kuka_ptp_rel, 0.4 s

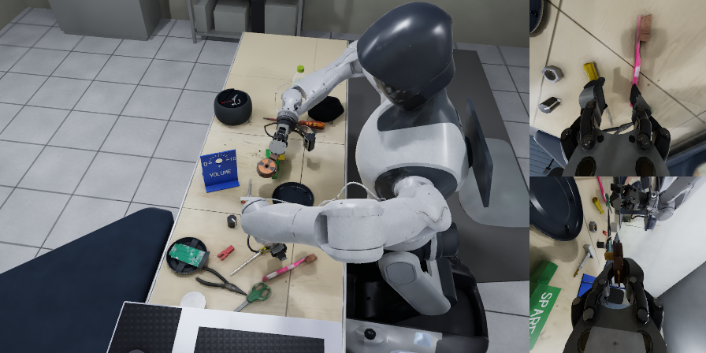R joints -3 -21 -13 -103 -109 17 -45, 382 -104 140, 10 98 -14, -1 15 99, 15. L joints -52 -51 68 -108 84 -42 34, 327 231 62, -20 -21 -96, -59 81 -5, 41. Camera 291 835 1122, 9 -64 -76, -99 -15 1

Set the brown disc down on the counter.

R: PTP_REL {A1 3.00, A2 2.51, A3 0.26, A4 -2.16, A5 0.68, A6 -9.06, A7 1.60}
R: GRIP(0.0)
L: PTP_REL {A1 4.31, A2 -3.73, A3 -3.17, A4 5.94, A5 -8.40, A6 1.89, A7 0.08}
L: GRIP(42.2)
